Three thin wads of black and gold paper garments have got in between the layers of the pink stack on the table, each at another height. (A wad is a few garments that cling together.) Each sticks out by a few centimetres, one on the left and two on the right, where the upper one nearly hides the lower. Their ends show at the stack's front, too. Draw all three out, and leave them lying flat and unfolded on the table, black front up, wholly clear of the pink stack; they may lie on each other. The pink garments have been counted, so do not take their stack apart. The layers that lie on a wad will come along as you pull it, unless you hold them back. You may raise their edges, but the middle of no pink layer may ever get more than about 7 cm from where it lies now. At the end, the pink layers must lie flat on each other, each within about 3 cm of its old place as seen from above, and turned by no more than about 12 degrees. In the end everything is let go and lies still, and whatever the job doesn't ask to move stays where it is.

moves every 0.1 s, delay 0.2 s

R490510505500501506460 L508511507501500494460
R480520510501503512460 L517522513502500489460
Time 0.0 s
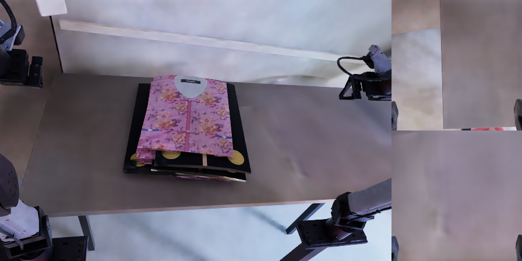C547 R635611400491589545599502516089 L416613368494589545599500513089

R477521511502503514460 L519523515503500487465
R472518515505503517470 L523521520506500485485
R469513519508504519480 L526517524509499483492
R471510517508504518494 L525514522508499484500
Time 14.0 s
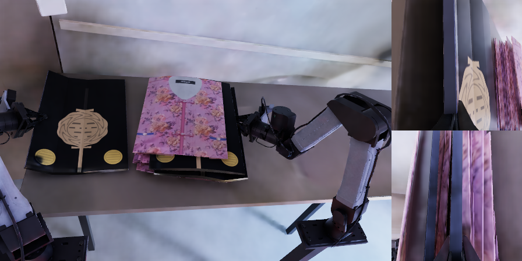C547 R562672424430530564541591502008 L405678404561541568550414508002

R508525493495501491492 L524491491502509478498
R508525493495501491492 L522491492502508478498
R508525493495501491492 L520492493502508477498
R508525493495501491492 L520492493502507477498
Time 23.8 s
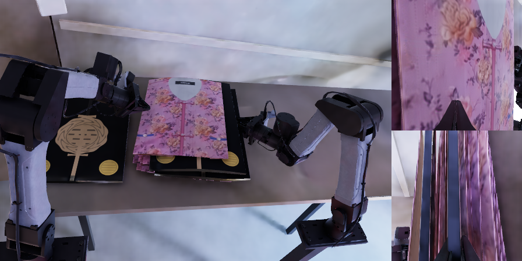C547 R563672424425519563521598497007 L487660412575556535559420502000

L501536497
L497531497
L495526498
L494527496
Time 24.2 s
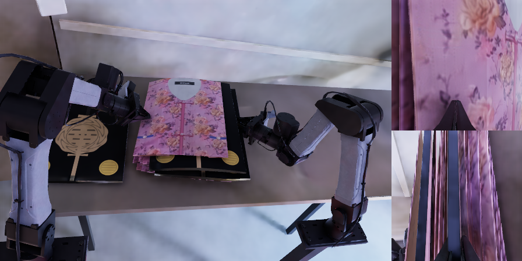C547 R563672424425518563521598497007 L488668410576555535559419501000

L493529495496499501500
R507500501500501501493 L494527494495499503500
R514500502 L494527494494499504500
R514500502 L494526494493498504500
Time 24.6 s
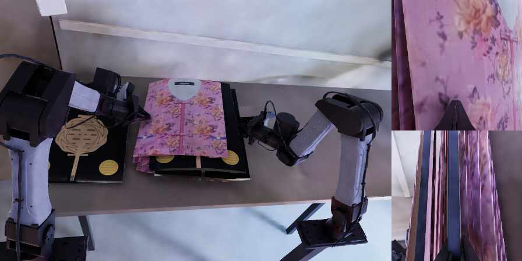C547 R564672424425518563521598497007 L488669410578551536556417496000

R515501502 L493527494493498505500
R516501502500500501493 L493527494493498505500
R518501503 L493527493492498505500
R514501502 L493526493492498505500
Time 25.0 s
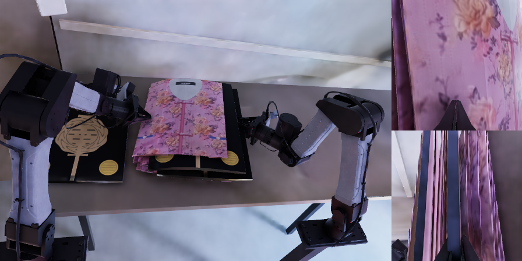C547 R566672424424517563520598497007 L488669411579550536555417495000

R513502502 L492525492492498505500
R513502502500500501493 L492525492492498505500
R515502503 L492524492492498505500
R516502504 L493524492492498505500
